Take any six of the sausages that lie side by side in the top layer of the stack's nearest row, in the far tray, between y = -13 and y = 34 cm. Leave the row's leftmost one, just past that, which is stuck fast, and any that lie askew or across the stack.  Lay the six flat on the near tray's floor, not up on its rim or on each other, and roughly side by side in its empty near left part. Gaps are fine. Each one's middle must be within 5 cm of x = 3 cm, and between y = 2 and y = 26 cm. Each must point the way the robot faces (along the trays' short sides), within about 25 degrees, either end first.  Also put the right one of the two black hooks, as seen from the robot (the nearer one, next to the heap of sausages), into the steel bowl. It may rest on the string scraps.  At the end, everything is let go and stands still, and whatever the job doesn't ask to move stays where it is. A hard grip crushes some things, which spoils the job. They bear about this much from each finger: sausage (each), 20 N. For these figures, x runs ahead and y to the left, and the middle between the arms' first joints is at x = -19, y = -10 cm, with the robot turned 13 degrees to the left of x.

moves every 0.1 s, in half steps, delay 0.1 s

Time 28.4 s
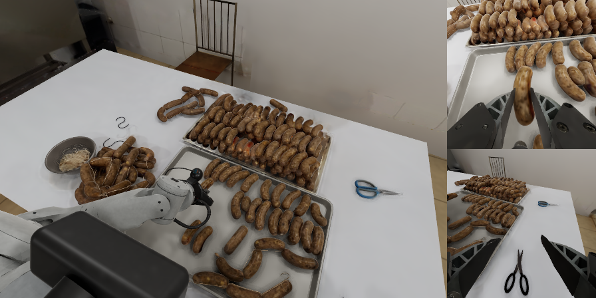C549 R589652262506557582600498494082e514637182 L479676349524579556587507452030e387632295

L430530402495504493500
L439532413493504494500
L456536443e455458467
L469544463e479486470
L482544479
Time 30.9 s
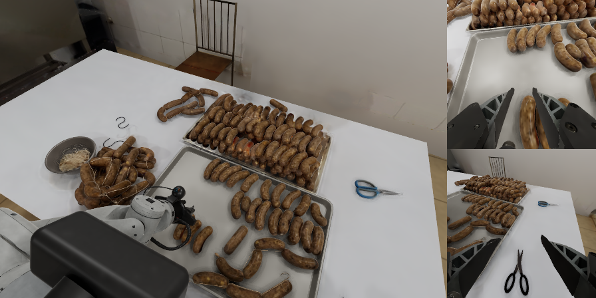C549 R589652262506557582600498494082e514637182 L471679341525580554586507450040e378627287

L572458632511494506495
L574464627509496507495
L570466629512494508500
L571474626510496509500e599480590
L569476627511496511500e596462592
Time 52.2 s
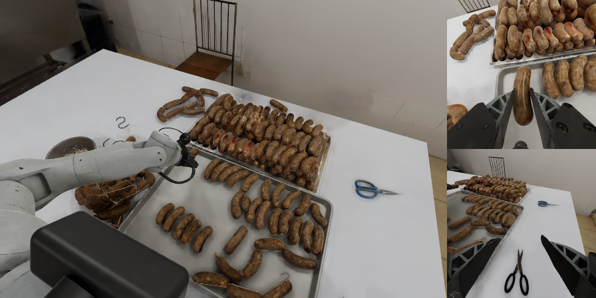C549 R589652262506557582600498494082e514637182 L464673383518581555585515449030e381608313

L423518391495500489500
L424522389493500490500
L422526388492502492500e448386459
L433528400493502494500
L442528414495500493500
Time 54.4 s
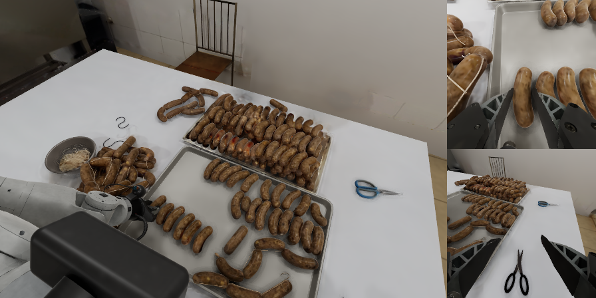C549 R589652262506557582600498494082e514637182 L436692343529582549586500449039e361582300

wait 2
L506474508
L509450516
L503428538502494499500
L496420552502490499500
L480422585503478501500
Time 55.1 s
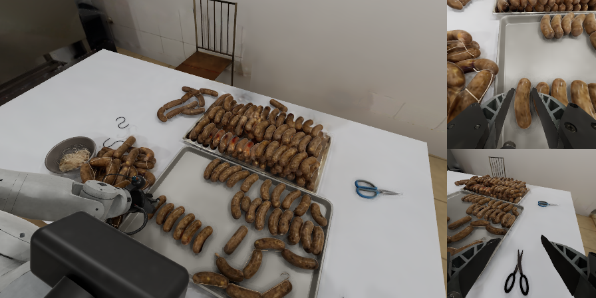C549 R589652262506557582600498494082e514637182 L438681348528583549588499452039e361576299

L462430610501468502500
L451438621503464501495
L446442619504462498495
L435458608502462499490
L424470602502462499490
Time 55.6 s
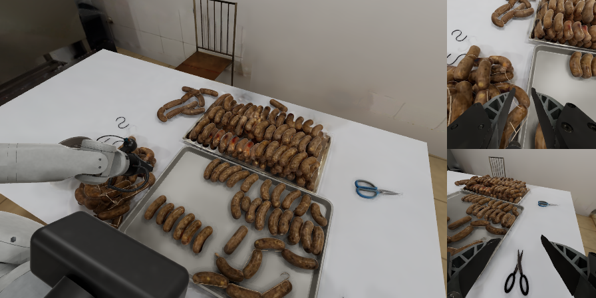C549 R589652262506557582600498494082e514637182 L426666373512583554598500480034e361573299

L408488589500460500490
L396500581500460500492
L386514575498462501495
L379522569498462501500
L383522563500462500500
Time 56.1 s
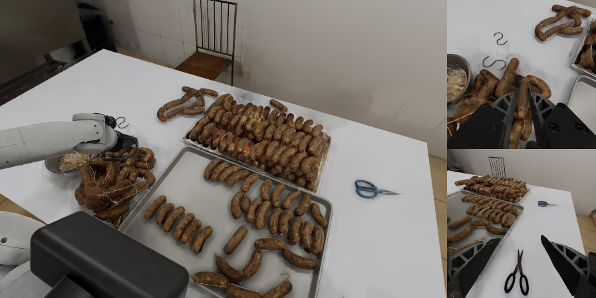C549 R589652262506557582600498494082e514637182 L400666395492583555599500514020e362579301

L390522558499464498500
L417518544497474499500
L440512532498480501500e511548506
L470506517500490500500e504534500
L488512498
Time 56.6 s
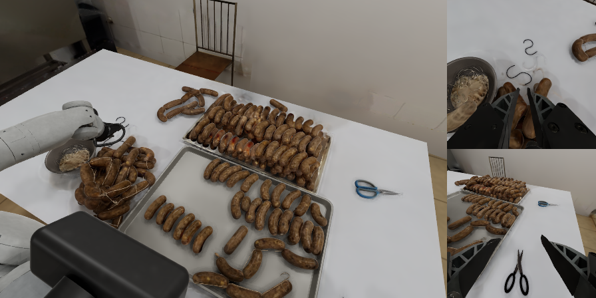C549 R589652262506557582600498494082e514637182 L379668408479583551593500537020e364588304

L497510493
hold
hold
L492514508497512503500
L486528519496524506500
L483536522494528507500
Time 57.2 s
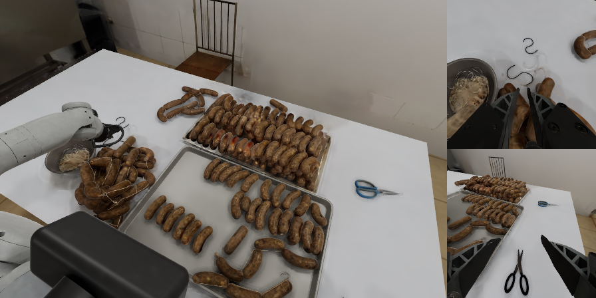C549 R589652262506557582600498494082e514637182 L377671409481584551595502532020e365591304

L483536522494530507500
L484534524494528507500
L483534522495528509500
L487534525494528507500
L486534523494530507500
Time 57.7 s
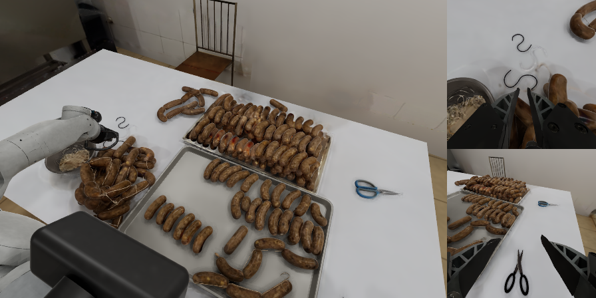C549 R589652262506557582600498494082e514637182 L373680415489585551599510503020e369597307

L487532525496530506500
L484534524494528507500
L487530525494526507500
L491524525496524506500
L496512517499514503500
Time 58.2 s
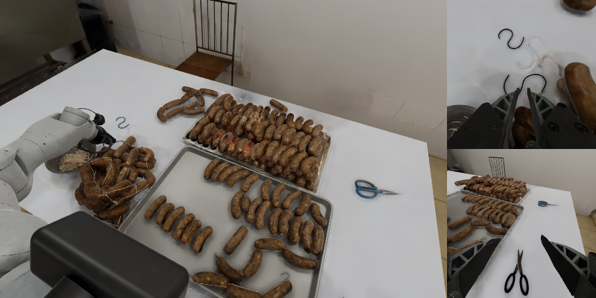C549 R589652262506557582600498494082e514637182 L369689420498588548595516475020e376602314

L501502508
hold
hold
hold
L499512503
L500524504
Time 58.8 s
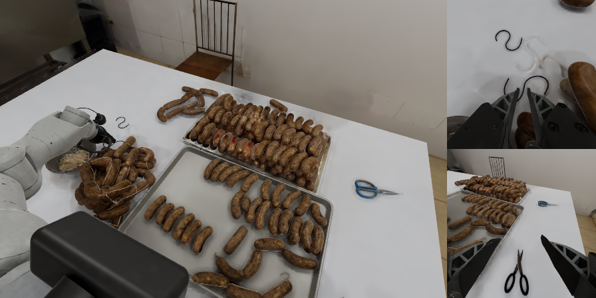C549 R589652262506557582600498494082e514637182 L369690422499588548594517472020e380603317

L505528507
L507526510
L506520508
L505514507
L502508504
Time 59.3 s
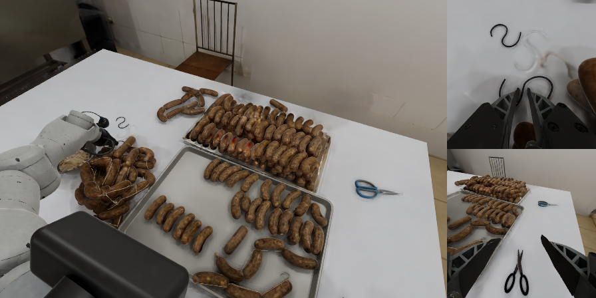C549 R589652262506557582600498494082e514637182 L369696423499588548594517472020e387606321

L502510499
L503510497498500501492
L504510494499500503492
L501508493499500503489
L501508491498500501490
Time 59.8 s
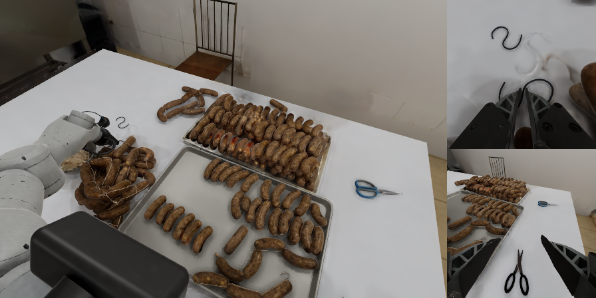C549 R589652262506557582600498494082e514637182 L370696425498587549594518472011e389607322

L497508493496500502493
L495508493
L498506494
L498506494
L498506494
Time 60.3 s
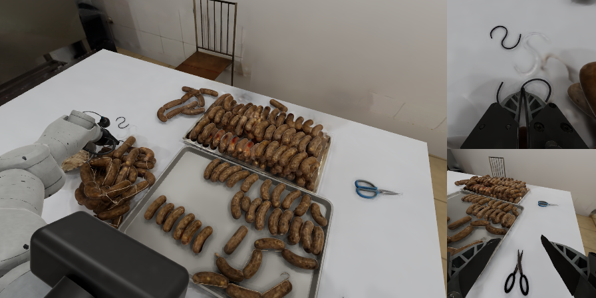C549 R589652262506557582600498494082e514637182 L370696424499587549594517472004e388606321

L498506494
L498506494
L498506494
L498506494
L498506494
L498506494
L498506494
L498506494
L498506494
L498506494
L498506494
L498506494
L499486494
L500466496
L499434503
L501412506
L494408502
L489412494
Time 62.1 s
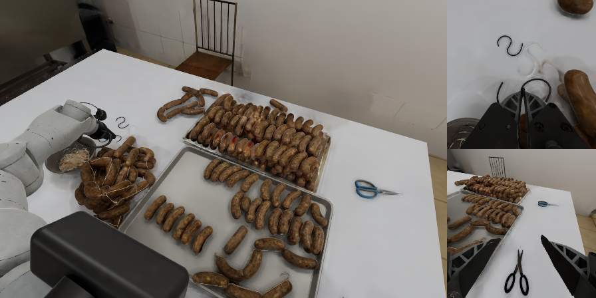C549 R589652262506557582600498494082e514637182 L370684423498588547594517472004e380601317

L475436482498488496497
L467456475494476492497
L461476464490472491497
L454486459490470491497
L448492455490468491497
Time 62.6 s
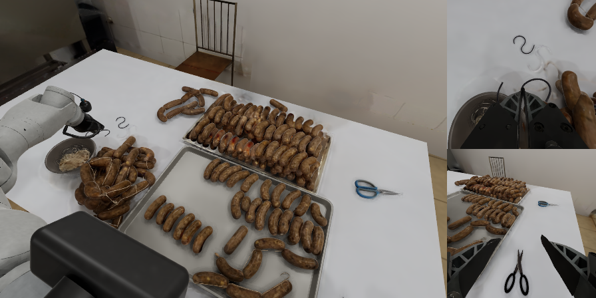C549 R589652262506557582600498494082e514637182 L363672417495591541599511488004e372594312

L447496451488468492497
L447496451488470492497
L444496450490470491497
L445500452491468493497
L445506454489468494497
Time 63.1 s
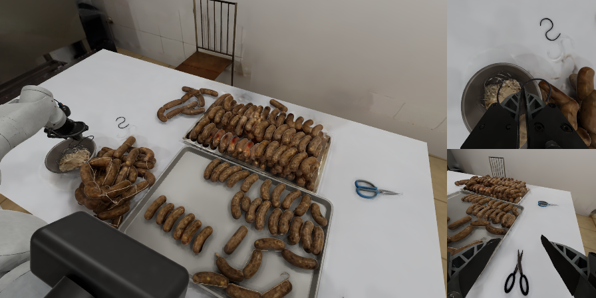C549 R589652262506557582600498494082e514637182 L350672404493595530599502517004e368591309

L458520463491478495497
L465528474495486498497
L480544483497492499497
L490556487
L496552491
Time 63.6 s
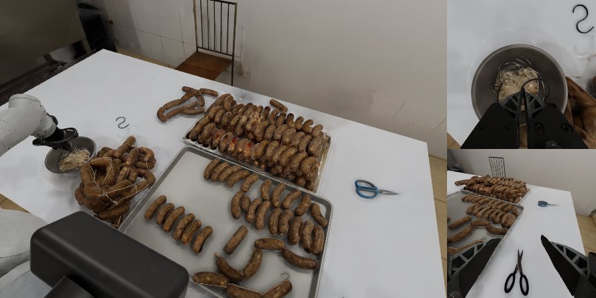C549 R589652262506557582600498494082e514637182 L341680397492597523595500532003e369591309

L497546493
L498524496
L502508499
hold
hold
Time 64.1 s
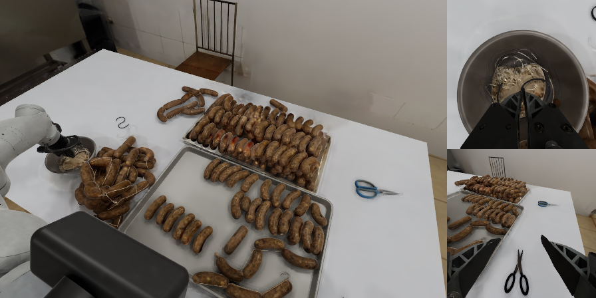C549 R589652262506557582600498494082e514637182 L340687396492597523595500532003e371595311

hold
hold
L502498499500502500517
L502498499500502500517
L500500500500500500512
hold
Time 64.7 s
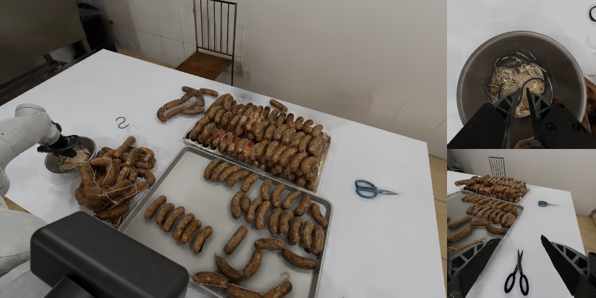C549 R589652262506557582600498494082e514637182 L340687396492597523595500531018e371594311

hold
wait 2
L500476500
L499450498
L499422498502500499540
L498410496502500499540
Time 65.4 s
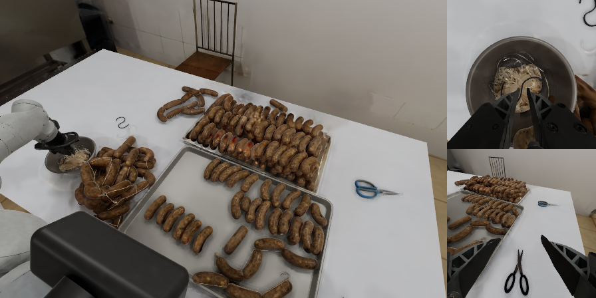C549 R589652262506557582600498494082e514637182 L340681395492597522595500532026e368591309

L498420496500500500526
L501434497500500500508
L504464498
L502484504
hold
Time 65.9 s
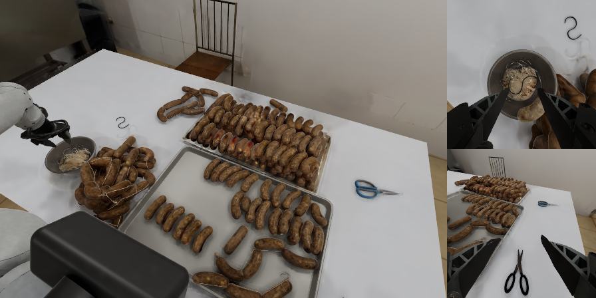C549 R589652262506557582600498494082e514637182 L340666394492597523595500532059e364582304

L505496502
L504494505
L502496504
L502496504
hold
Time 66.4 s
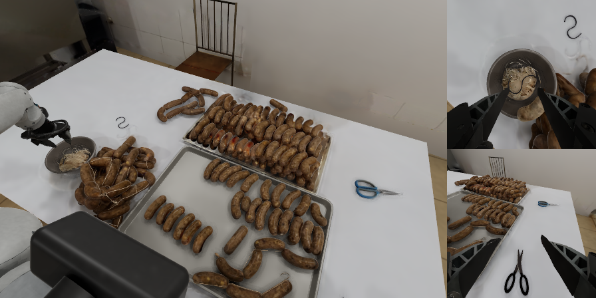C549 R589652262506557582600498494082e514637182 L340666394492597523595500532059e364581304

hold
Le498504494
Le497506493
Le497506493
Le497506493
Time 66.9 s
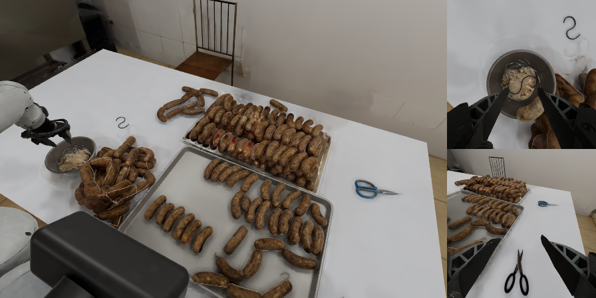C549 R589652262506557582600498494082e514637182 L340666394492597523595500532059e364581305

Le495506493
Le495506493
Le495506493
Le495506493
Le495506493
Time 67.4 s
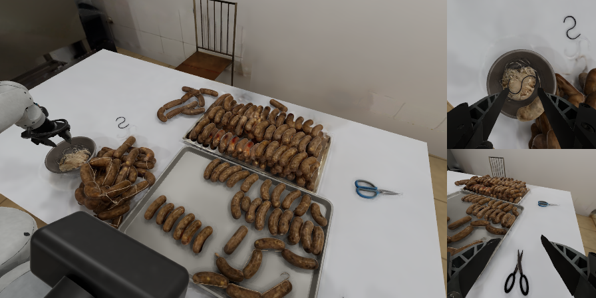C549 R589652262506557582600498494082e514637182 L340666394492597523595500532059e364581305

Le495506493
Le494506492
Le494506492
Le494506492
Le494506492
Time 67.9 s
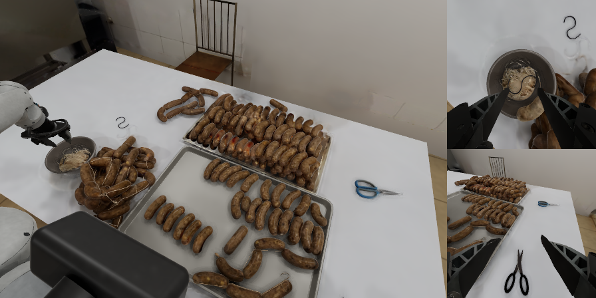C549 R589652262506557582600498494082e514637182 L340666394492597523595500532059e364581305

Le494506492
Le494506492
Le494506492
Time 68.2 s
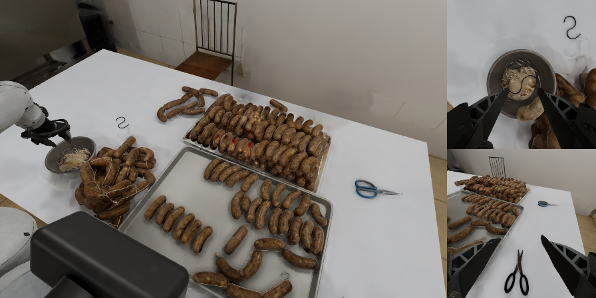C549 R589652262506557582600498494082e514637182 L340666394492597523595500532059e364581305

done
